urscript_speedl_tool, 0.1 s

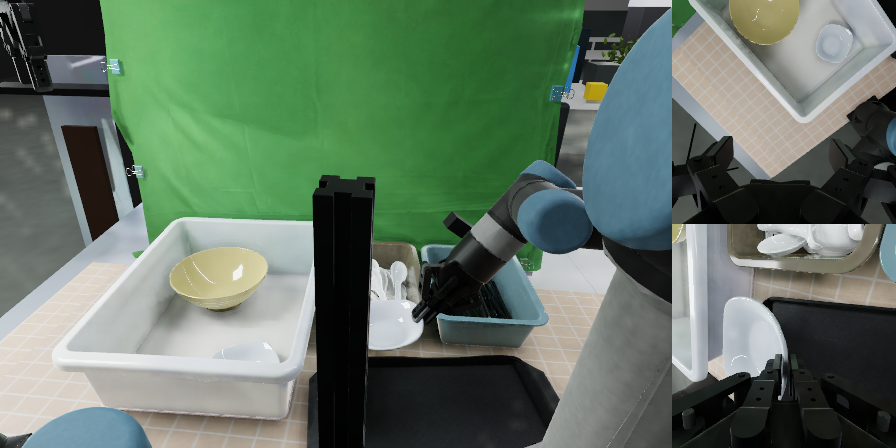R 148 465 604, -59 80 -5, 80 59 7, 6. L -418 96 641, 2 100 0, 67 -1 -74, 85. Camera 630, 0 44 90, 100 0 0

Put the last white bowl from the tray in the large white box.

speedl(in_tool([0.048, -0.166, 0.007, 0.00, -0.16, -0.23]), a=5) # right
rq_move(254) # right
speedl(in_tool([0.000, 0.000, 0.000, 0.00, 0.00, 0.00]), a=5) # left
rq_move(0) # left
